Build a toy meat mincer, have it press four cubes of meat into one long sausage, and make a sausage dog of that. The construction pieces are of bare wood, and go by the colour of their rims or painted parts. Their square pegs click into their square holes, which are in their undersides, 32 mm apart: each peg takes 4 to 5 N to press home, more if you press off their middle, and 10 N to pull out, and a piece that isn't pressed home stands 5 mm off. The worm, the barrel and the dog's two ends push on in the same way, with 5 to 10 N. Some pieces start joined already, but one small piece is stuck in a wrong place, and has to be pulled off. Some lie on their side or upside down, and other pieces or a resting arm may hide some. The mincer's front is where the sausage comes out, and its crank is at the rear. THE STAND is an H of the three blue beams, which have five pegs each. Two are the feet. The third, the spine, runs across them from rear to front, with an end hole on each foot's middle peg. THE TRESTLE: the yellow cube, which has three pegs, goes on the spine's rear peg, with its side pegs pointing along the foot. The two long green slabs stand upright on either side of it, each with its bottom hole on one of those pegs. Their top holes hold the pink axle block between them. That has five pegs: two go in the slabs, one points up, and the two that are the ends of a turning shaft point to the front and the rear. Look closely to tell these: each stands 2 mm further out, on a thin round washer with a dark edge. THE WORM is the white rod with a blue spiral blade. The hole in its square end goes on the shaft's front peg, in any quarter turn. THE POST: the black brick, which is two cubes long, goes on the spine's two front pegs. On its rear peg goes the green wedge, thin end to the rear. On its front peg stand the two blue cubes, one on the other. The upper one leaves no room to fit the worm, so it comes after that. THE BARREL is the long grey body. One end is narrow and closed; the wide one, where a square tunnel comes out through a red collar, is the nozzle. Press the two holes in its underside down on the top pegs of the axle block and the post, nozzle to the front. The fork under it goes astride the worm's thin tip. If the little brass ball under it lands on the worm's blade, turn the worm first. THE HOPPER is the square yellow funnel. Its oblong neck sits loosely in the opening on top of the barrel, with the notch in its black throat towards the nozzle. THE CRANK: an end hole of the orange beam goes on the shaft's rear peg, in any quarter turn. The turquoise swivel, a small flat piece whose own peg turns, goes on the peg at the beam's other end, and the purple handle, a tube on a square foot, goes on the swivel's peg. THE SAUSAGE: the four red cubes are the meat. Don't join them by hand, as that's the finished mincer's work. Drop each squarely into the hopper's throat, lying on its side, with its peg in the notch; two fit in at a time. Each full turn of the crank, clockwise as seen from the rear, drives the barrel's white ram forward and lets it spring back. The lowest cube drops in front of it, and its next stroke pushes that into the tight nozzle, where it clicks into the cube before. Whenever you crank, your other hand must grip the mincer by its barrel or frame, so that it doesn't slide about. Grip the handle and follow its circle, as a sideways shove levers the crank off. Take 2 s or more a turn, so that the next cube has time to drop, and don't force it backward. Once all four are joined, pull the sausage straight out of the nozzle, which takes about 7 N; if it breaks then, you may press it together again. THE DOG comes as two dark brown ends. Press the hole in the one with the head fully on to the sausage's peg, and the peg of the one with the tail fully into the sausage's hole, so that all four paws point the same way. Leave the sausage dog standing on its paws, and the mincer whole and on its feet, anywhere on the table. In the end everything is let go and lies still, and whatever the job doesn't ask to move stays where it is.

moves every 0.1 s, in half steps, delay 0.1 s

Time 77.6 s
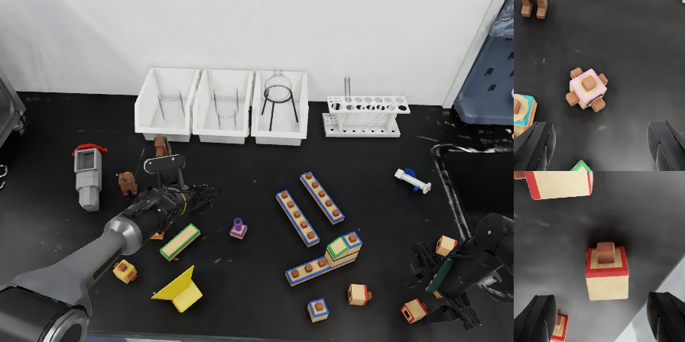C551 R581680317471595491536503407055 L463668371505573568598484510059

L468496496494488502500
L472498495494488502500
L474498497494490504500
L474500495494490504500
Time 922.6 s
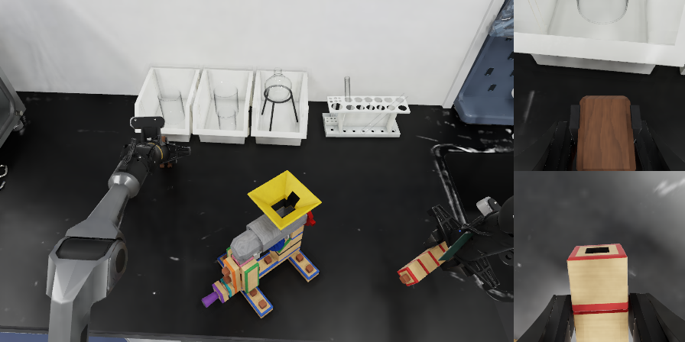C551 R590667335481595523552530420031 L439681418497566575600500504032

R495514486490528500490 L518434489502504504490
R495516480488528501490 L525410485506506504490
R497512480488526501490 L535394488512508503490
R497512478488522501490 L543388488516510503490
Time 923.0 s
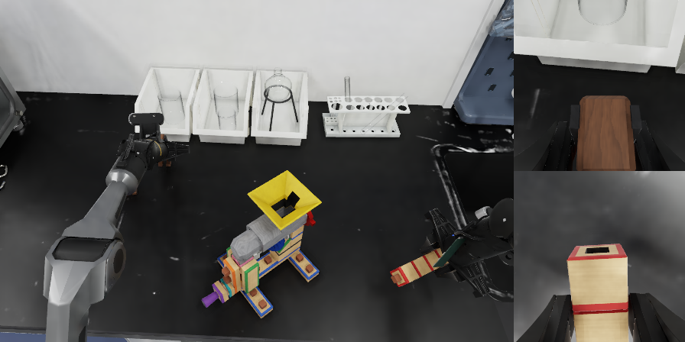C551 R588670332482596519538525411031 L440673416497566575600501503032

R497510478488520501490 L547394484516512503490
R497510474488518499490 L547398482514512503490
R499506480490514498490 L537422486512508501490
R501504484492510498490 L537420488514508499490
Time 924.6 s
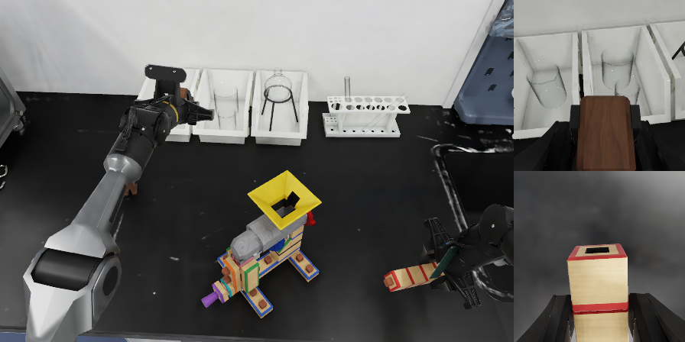C551 R587673328484598513526517405031 L463631408511547588599506484032

L549400482524512497490
L555394479526514499490
L547408482524510497490
L547408480524510497490
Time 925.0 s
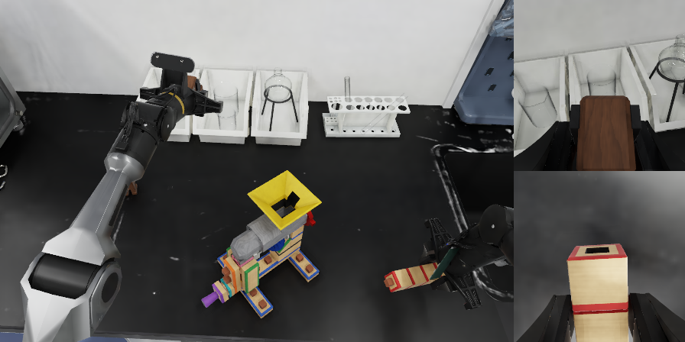C551 R587673328485598513526517405031 L469621406516541590597508479032

L551404478524512495490
L555394473528514497490
L549404476526512497490
L551404472526512497490
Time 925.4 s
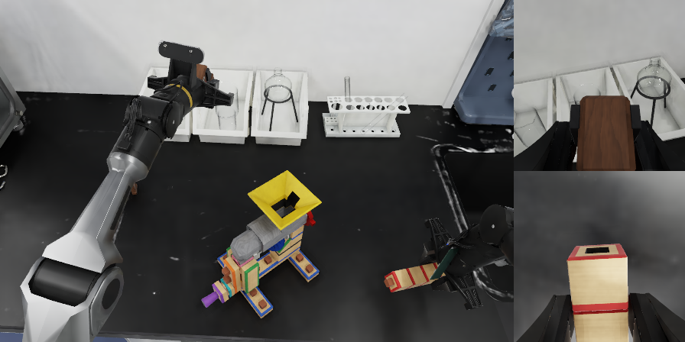C551 R587673328485598513526517405031 L476612403522534592596509474032

L557404469526514495490
L562400465526516495490
L553410469524514495490
L554412465524514495490
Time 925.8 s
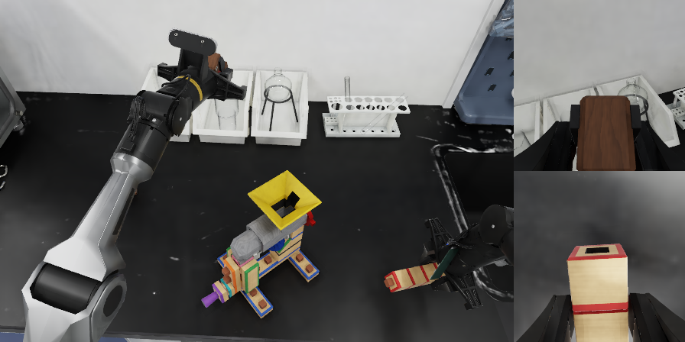C551 R587673328485598513526517405031 L484602400528527592594511468032

L558416459524514495490
L566414455524516495490
L556422461522514495490
L558426457520516495490
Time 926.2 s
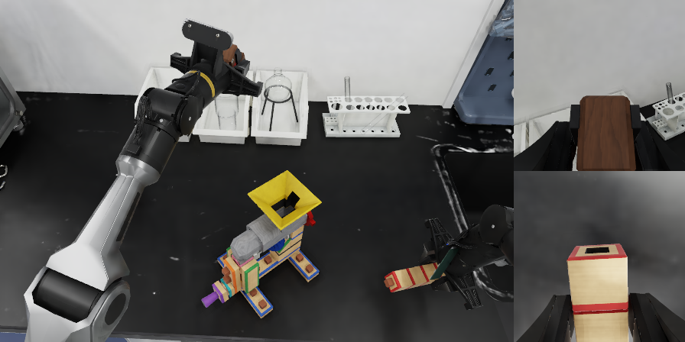C551 R587673328485598513526517405031 L493595395535521591591513462032

L562430451520516497490
L571430445520518497490
L558436453518516495490
L558442449516516495490
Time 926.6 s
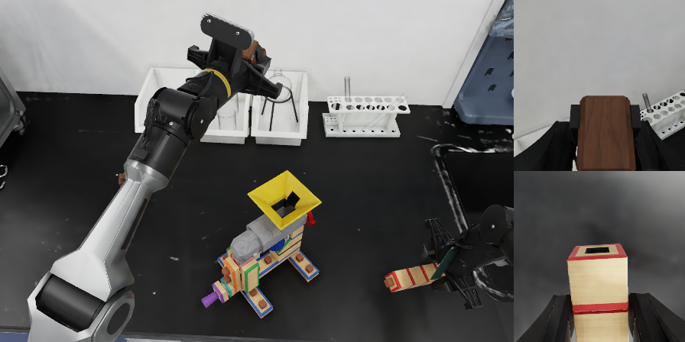C551 R587673328485598513526517405031 L503590388543517589587517454032

L561446445516518497490
L569448439516520497490
L560458449512516497490
L560466447510516498490
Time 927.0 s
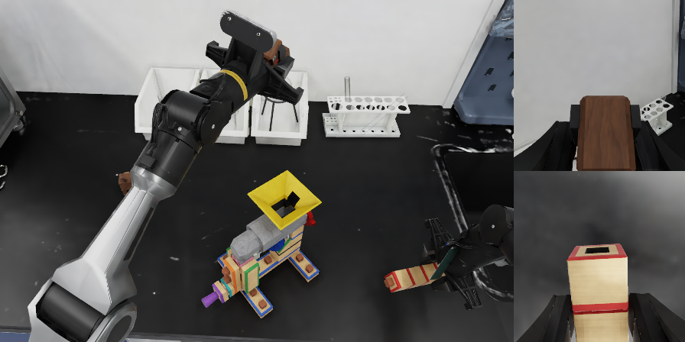C551 R587673328485598513526517405031 L512585380551514585582521447032

L561472443508518500490
L563472437508518500490
L553476445508516500490
L548484452506514500490
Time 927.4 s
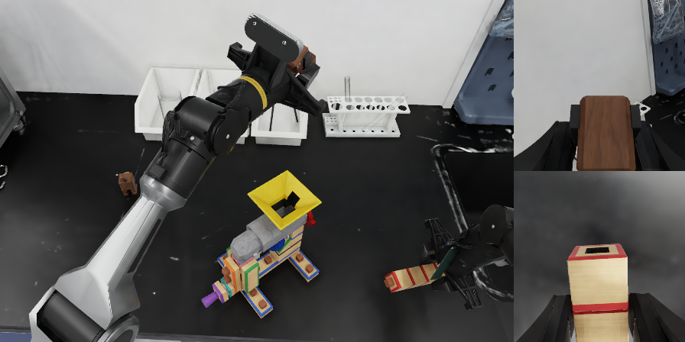C551 R587673328485598513526517405031 L521582371558513580577524441032

L542490458504512500490
L538492462504512500490
L532492466504510498490
L527490471502510498490
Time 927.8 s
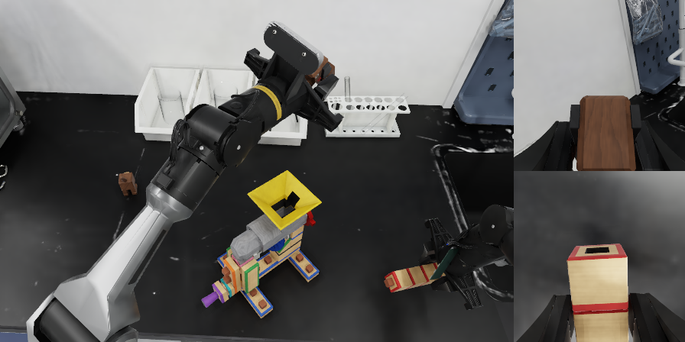C551 R587673328485598513526517405031 L526583366562515577572526436032

L523490477502508496490
L521488479504506496490
L521488479504506496490
L521488479504506496490
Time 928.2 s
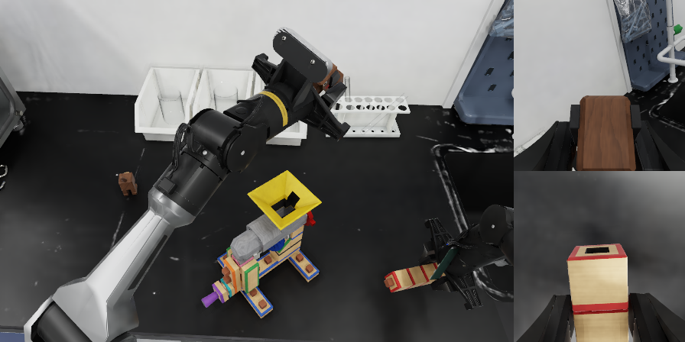C551 R587673328485598513526517405031 L529584363564516575570527434032

L519486481504506496490
L515486485504504496490
L512486489504504494490
L510486492502502494490
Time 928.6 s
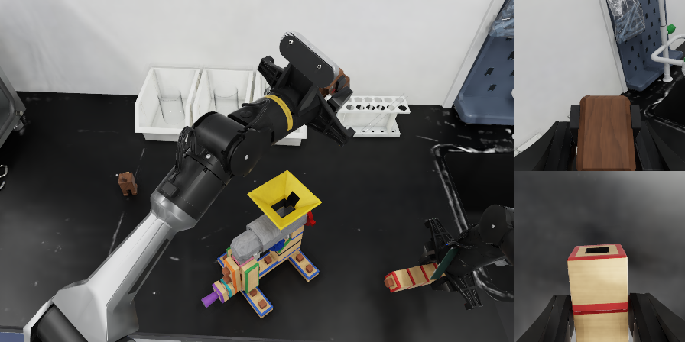C551 R587673328485598513526517405031 L530584361566516574569528433032

L508486494502502494490
L508486496502502494490
L508484496504502494490
L508484496504502494490
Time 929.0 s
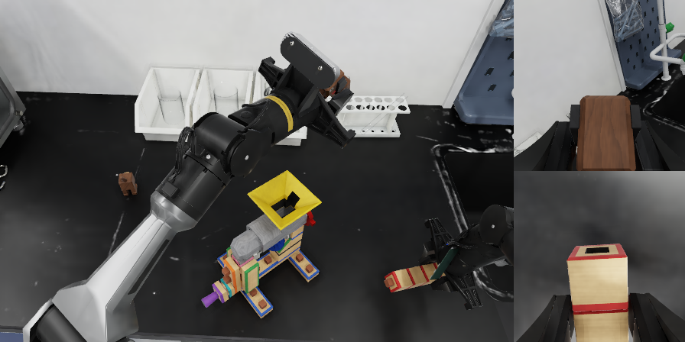C551 R587673328485598513526517405031 L530584361566517573568528432032

L508482496504502494490
L508482496504502492490
L508482496504502492490
L508482496504502492490
L508482496504500494490
L508482496504500494490
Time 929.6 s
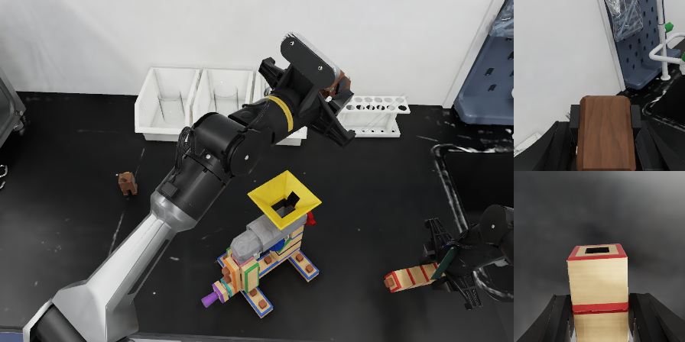C551 R587673328485598513526517405031 L531584361566517573568527432032

L508482496504502492490
L508482496504502492490
L506484498504502494490
L523498477502506498490
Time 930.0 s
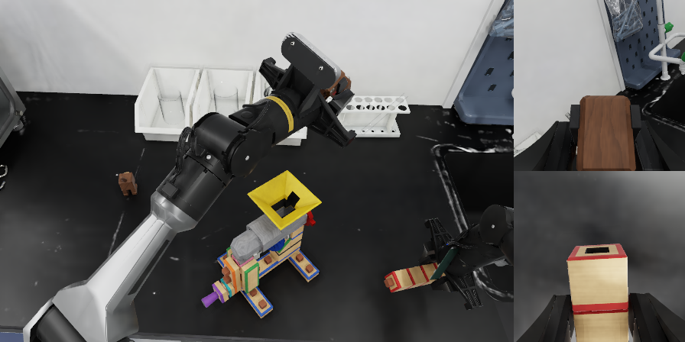C551 R587673328485598513526517405031 L531584360566517573568528432032

L542512456500512502490
L555522439496516504490
L546514450498514502490
L540524454496512502490
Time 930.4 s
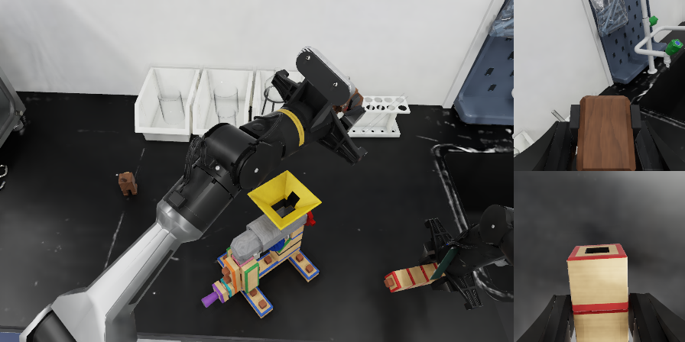C551 R587673328485598513526517405031 L537589353570522568562529427032

L540538452492512504490
L542548450490514506490
L538536458492512504490
L534540460492510504490
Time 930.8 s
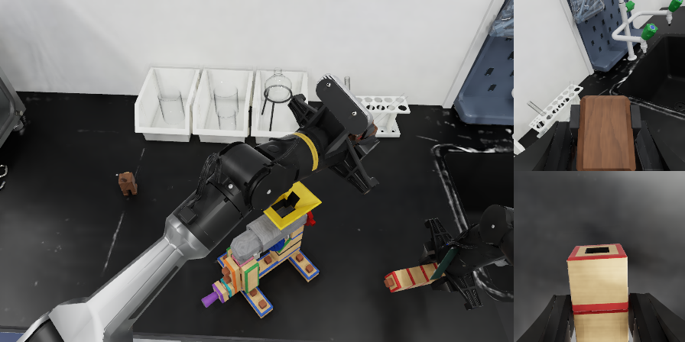C551 R587673328485598513526517405031 L542597346572530562556528422032

L532550460490508506490
L534560456488510509490
L528548465490508506490
L525552469490506506490
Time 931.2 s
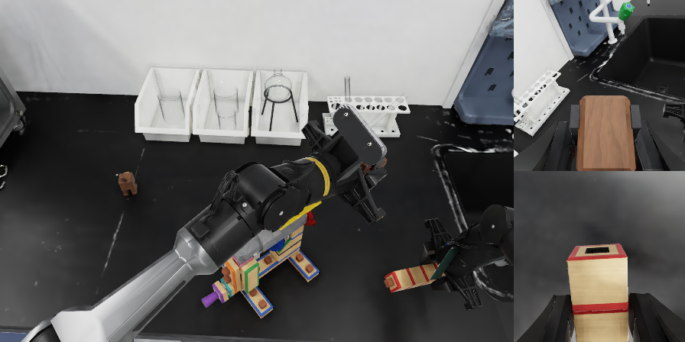C551 R587673328485598513526517405031 L545607339573539556550527417032

L522558467488506509490
L524568463488508509490
L523554471490506506490
L521556471490506508490
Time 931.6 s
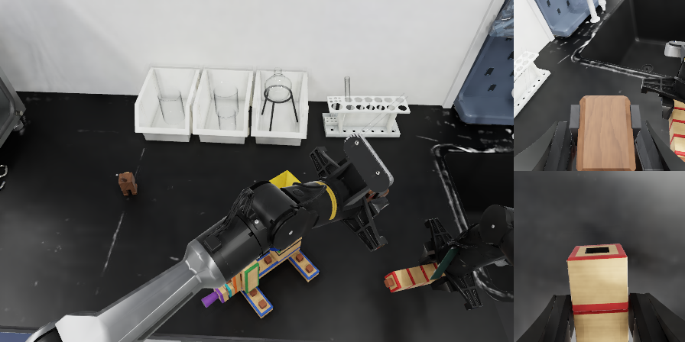C551 R587673328485598513526517405031 L547618334571548551544525414032

L521560469490506508490
L520576467486506511490
L519562473488504509490
L519562473490504508490
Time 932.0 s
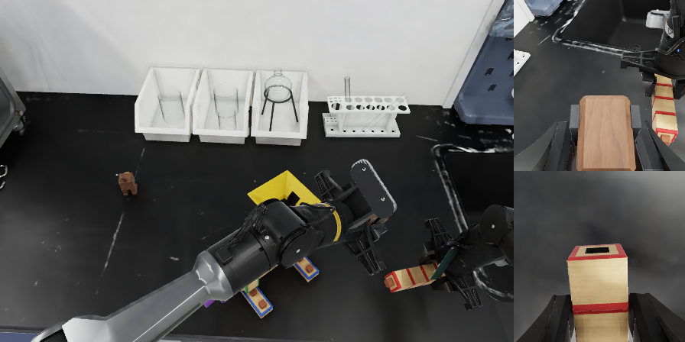C551 R587673328485598513526517405031 L548627329570555546540523411032

L519574473488504511490
L519590471487504515490
L517576477488504511490
L515582477489504513490
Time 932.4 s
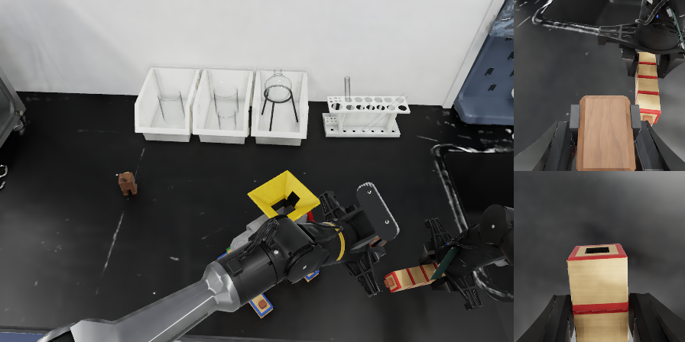C551 R587673328485598513526517405031 L549637324567562541536521409032

L513588477487504515490
L515594473487504515490
L513582477489504513490
L513580475489504513490
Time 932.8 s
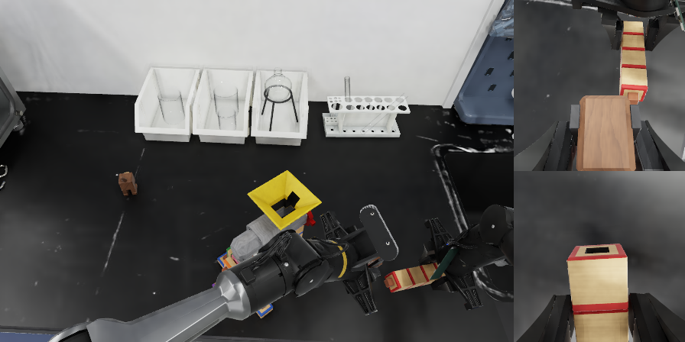C551 R587673328485598513526517405031 L549649320562570536532519407032

L513576477489502513490
L513574477489502513490
L511570479490502510490
L507562484490502510490
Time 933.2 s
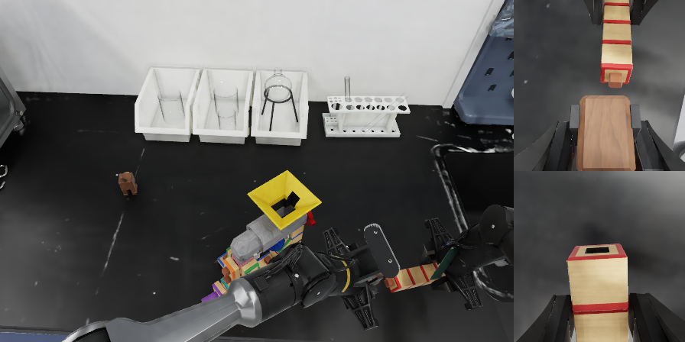C551 R587673328485598513526517405031 L550658317558575532529517406032

L508546490492500506490
L510540492494500506490
L512538489494500504490
L514538489494500504490
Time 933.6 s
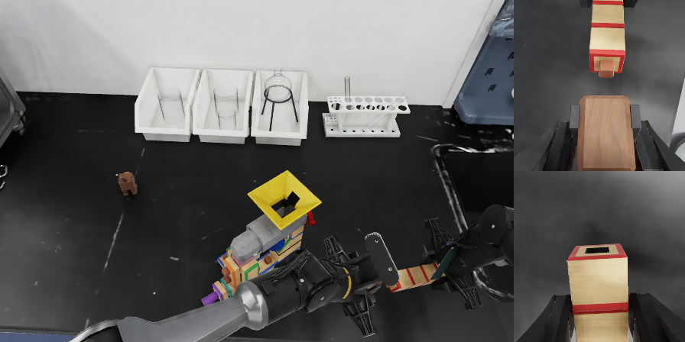C551 R587673328485598513526517405031 L550662316556577530528517405032

L514536491494500504490
L514534493494500504490
L512528495494498504490
L514520495
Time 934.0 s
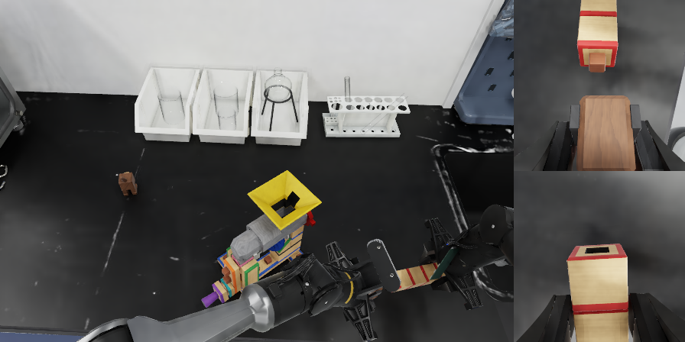C551 R587673328485598513526517405031 L551666315555579528527516405032

L516516497
L512514495
L508514496
L506514496
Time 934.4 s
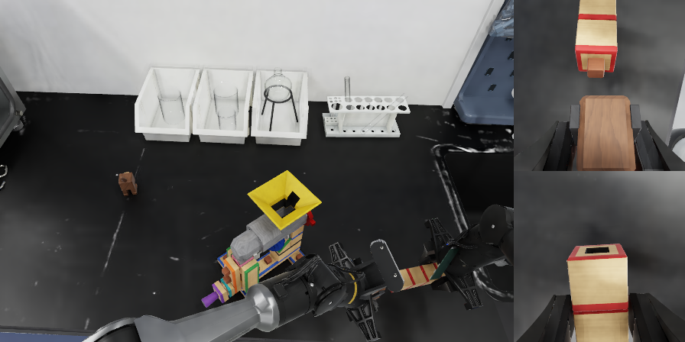C551 R587673328485598513526517405031 L552666315555579529527515405032

L506514496
L506514496
L506514494
L506512496
L506512496
L504514496
L504514494
L504514494
L504514496
L504514496
L508506496498500500490
L510500498
L516494501500502500490
L522490505500504498490
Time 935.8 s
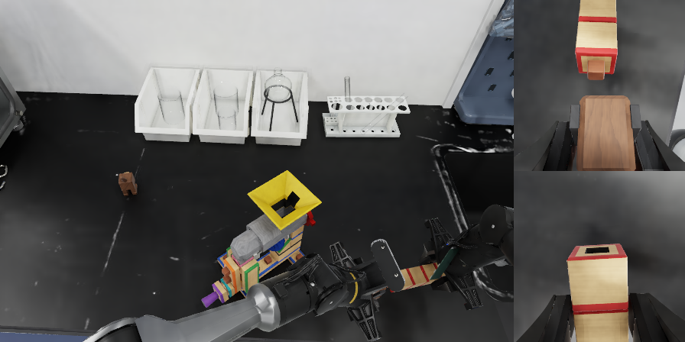C551 R587673328485598513526517405031 L553665316556578529527516405032

L522498507
L520506505498504502490
L516510503
L514512501
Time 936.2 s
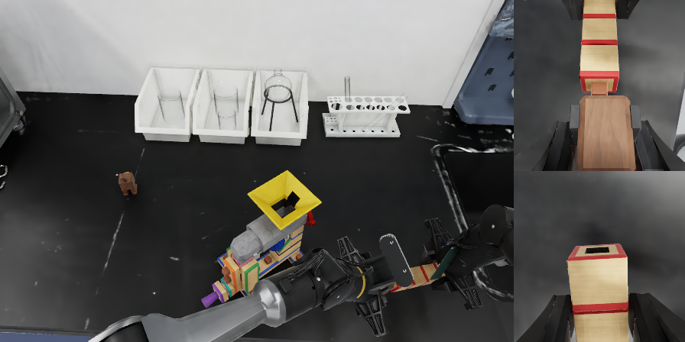C551 R587673328485598513526517405031 L556664317557577529525517405032

L512510501498502502490
L508510500
L506508498
L504508498
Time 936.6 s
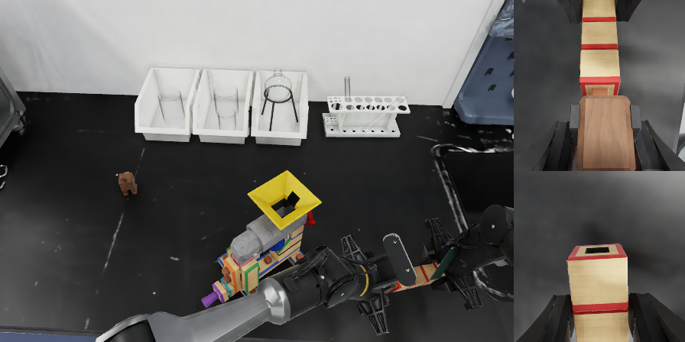C551 R587673328485598513526517405031 L557664317557577528524518404032

L504508498
L504508498
L506508498
L506508498
L504508498
L502506498
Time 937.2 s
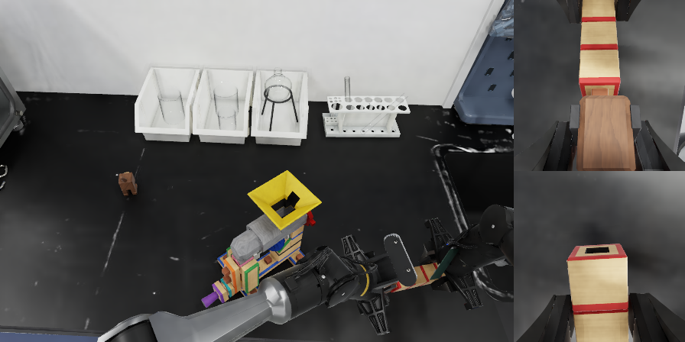C551 R587673328485598513526517405031 L557664318556578528523518404032

L504504498
L504504496
L502504498
L502506498
L502506498
L502506498
L502506498
L502506498
L502504498
L502504498
hold
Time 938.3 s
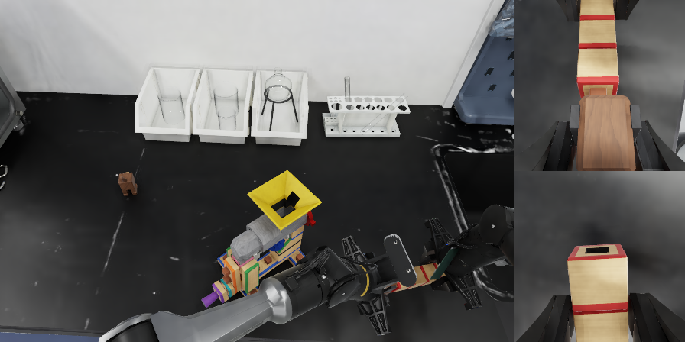C551 R587673328485598513526517405031 L558665317556578528524517404032

hold
hold
L504498502
L504496504500498498490
L506496504
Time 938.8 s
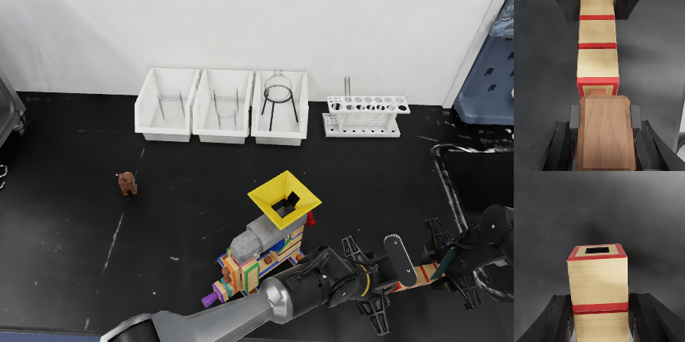C551 R587673328485598513526517405031 L558665318556578528524517404032

L508498506
L510498506
L508500504
L504500502
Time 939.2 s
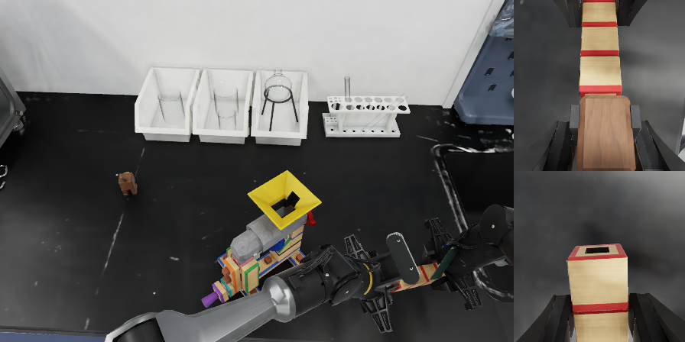C551 R587673328485598513526517405031 L559665318557578528524517404032

hold
hold
hold
L506496500502500496490
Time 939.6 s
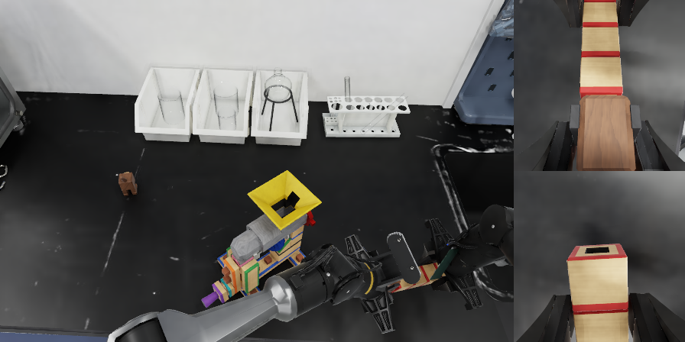C551 R587673328485598513526517405031 L560665318556578528525516404032

L510496502
L516496505504500492490
L524494507505500488490
L528492509507500486490
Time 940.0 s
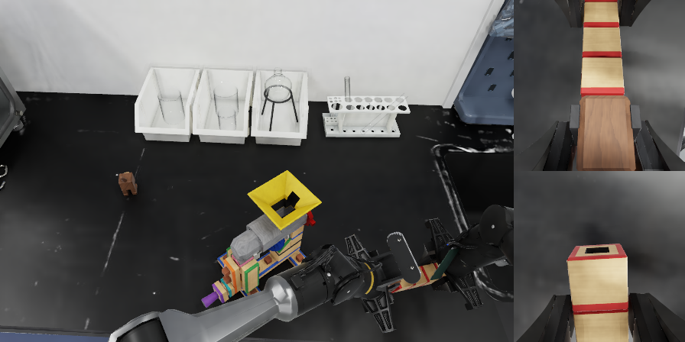C551 R587673328485598513526517405031 L561666319557577528525516405032

L530490509507500486490
L534488508507502486490
R494500498 L539486510509502484490
R494500498 L538484508509502482490
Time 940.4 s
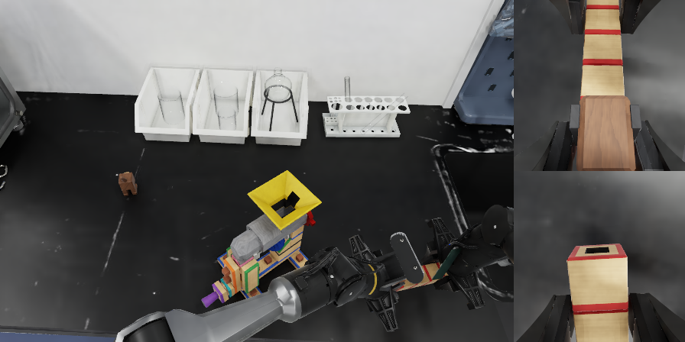C551 R589673328487598514525517405031 L563666320560575529525517405032

R492500496 L540482508509500482490
R488500497 L545480510511500479490
R482500495496498506490 L549478510511500477490
R478500493496498506490 L551476512511500475490
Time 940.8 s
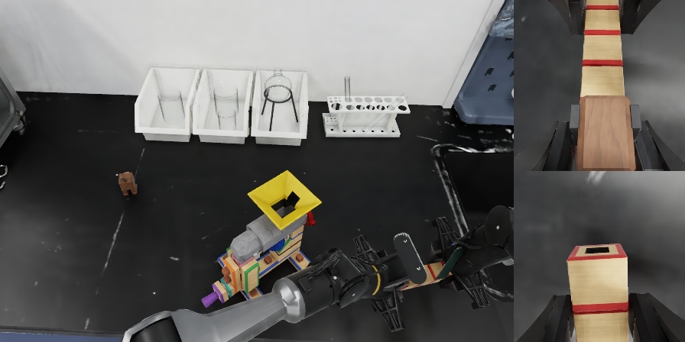C551 R592673329489598516525518405031 L566667321562573530525518405032

R472500491494496508490 L553474512513500475490
R465500490494496510490 L555470511513502473490
R461500488492496510490 L557468509513500471490
R455502484491496512490 L559468509513500471490
